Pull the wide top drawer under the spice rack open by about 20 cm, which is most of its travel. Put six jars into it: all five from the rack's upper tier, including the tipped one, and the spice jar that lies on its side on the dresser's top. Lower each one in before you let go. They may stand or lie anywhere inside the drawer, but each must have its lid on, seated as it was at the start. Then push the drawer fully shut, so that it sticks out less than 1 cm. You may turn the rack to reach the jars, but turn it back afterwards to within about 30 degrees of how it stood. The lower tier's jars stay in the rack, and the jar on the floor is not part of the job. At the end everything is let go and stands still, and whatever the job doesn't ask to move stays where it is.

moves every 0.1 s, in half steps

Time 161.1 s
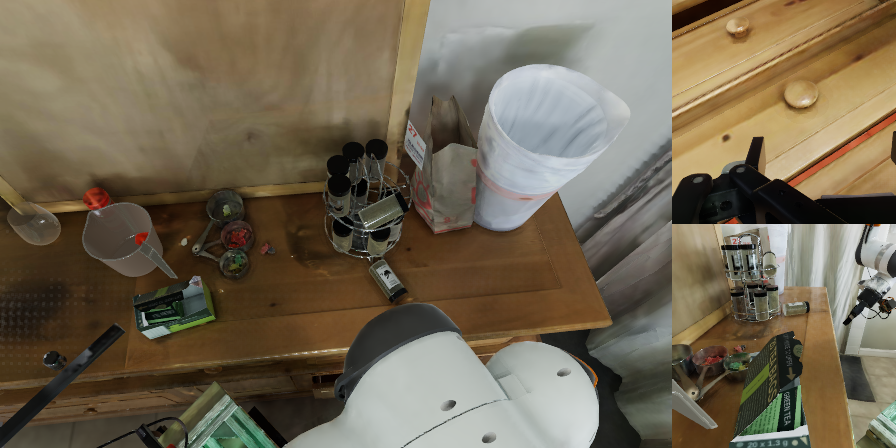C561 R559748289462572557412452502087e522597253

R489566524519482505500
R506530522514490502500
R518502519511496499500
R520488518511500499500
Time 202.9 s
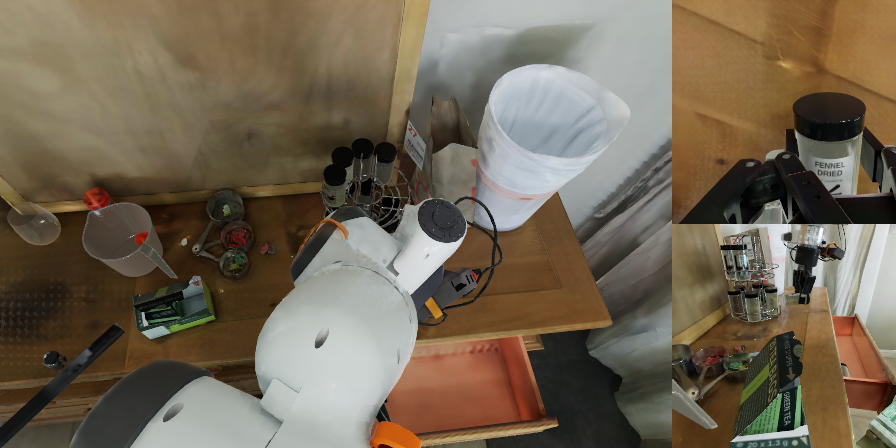C561 R529714332491599515415500447044e486579242

R503494503
R505496505
R505500505
R503502503
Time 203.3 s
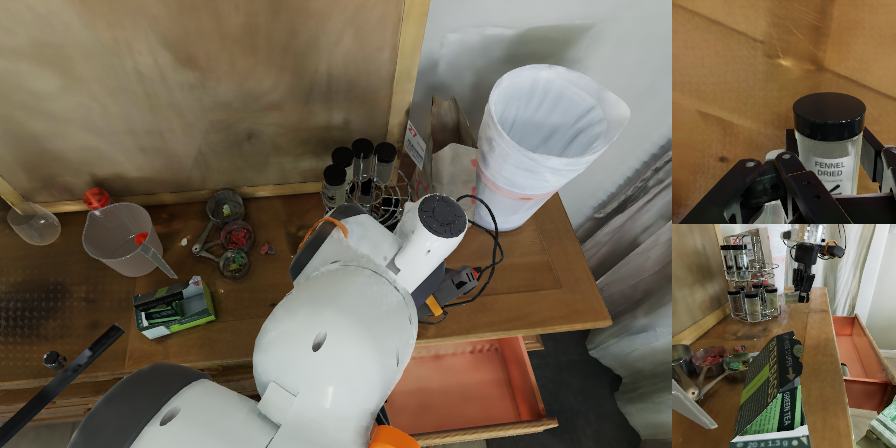C561 R529713333491599514415500448043e486579242

R504504501
R502504501
R501504502
R499504502
R499504502
R499504502
R499504502
R499504502
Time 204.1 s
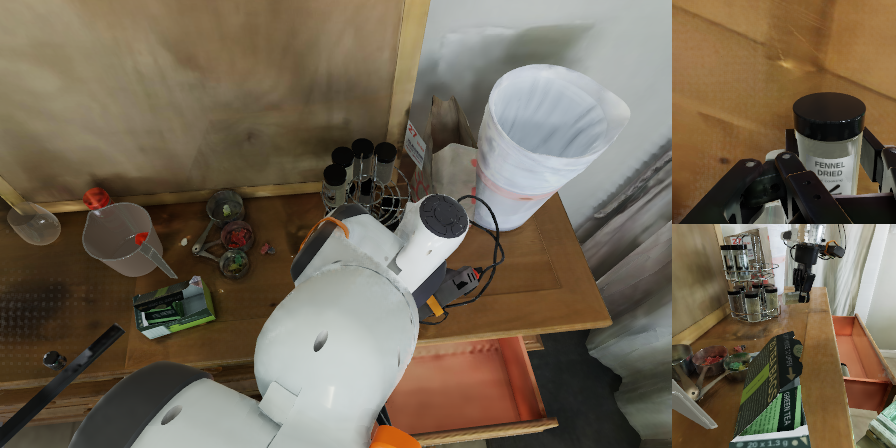C561 R529713332491599514415500448043e486579242

R499502504
R499502504
hold
hold
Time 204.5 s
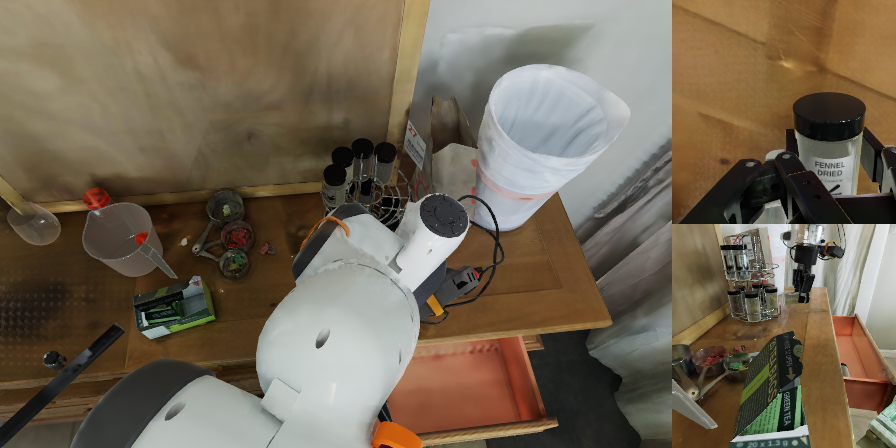C561 R529713333491599514415500448043e487579243

hold
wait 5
R509476490501504498490
R518454480501508498490
R546460438502528494490
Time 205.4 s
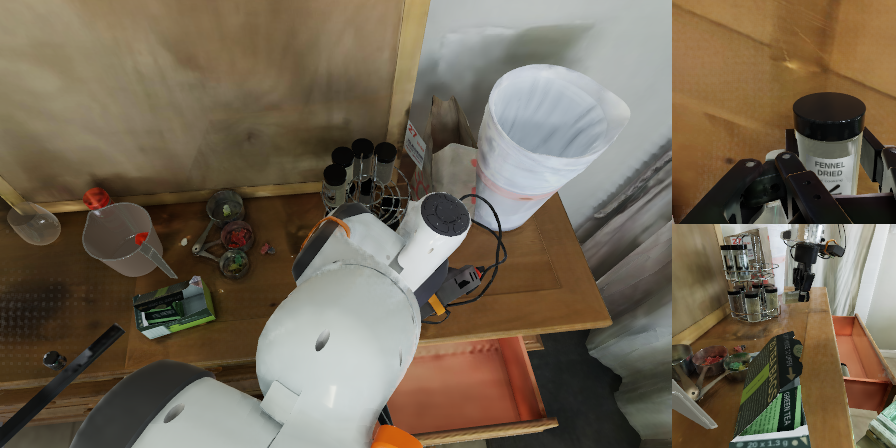C561 R531712332493599514413501450043e486579241

R569474399502544492490
R588492360501556490490
R597506340501564488490
R597512336504566486490
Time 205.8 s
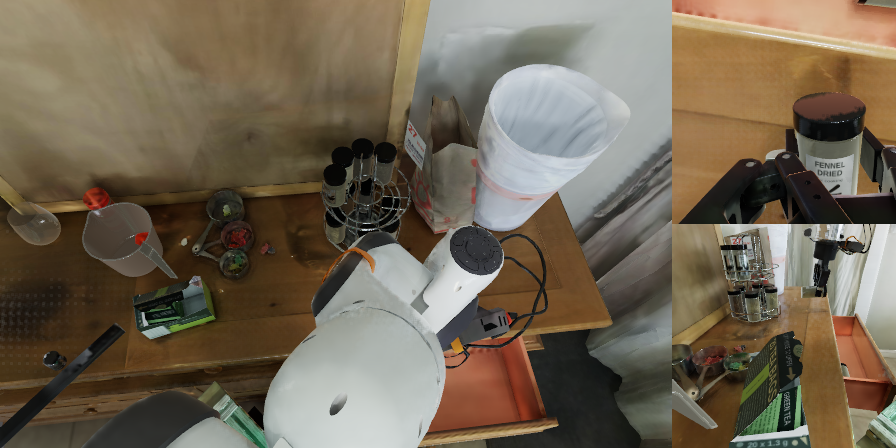C561 R546711315501599514403504475043e486577234

R594514339504568485490
R593512343504568485490
R591512347504568485490
R588530358504566485490
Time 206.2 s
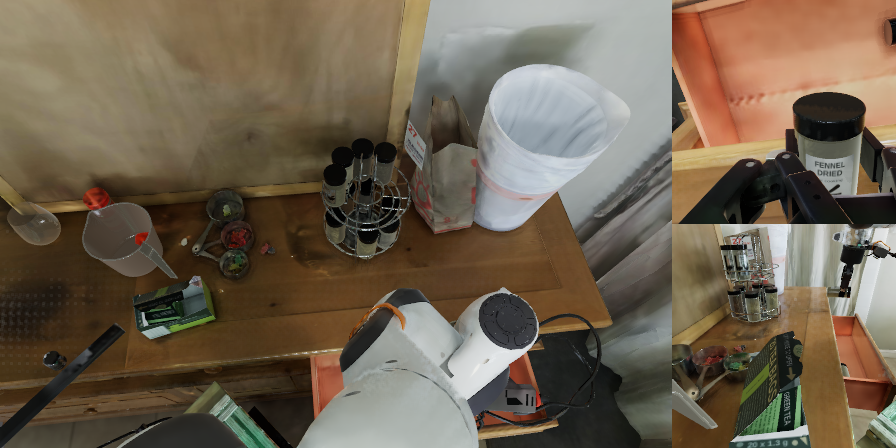C561 R563715292512599512401511510043e487577230

R587548370504564485490
R565594412503552488490
R546636452505540491490
R524668496504524495490
